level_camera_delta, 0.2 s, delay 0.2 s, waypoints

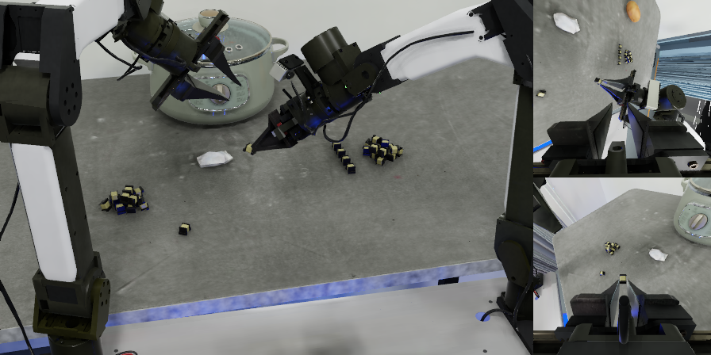R -10 627 1089, -75 65 16, 39 23 89, 12. L -56 516 1061, 69 67 26, 63 -74 23, 26. Camera 748, 0 53 85, 100 0 0

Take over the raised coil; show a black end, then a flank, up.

R519478498515469523488 L527532508499506500501
